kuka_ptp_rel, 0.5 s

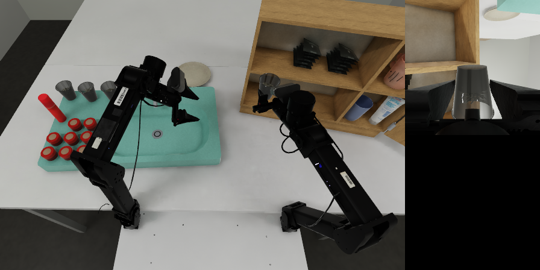R joints 18 64 65 -15 3 1, 357 -184 270, 93 29 -22, -29 96 2, 55. L joints -18 96 110 -76 49 55, 290 58 253, 4 -82 -58, 100 4 1, 87. Camera -193 29 837, 54 1 -84, 1 -100 0

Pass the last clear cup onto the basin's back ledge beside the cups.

R: PTP_REL {A1 -6.08, A2 2.28, A3 -5.51, A4 3.00, A5 -37.32, A6 -10.31}
R: GRIP(41.0)
L: PTP_REL {A1 -1.08, A2 0.86, A3 1.52, A4 -0.98, A5 0.02, A6 0.49}
L: GRIP(87.8)
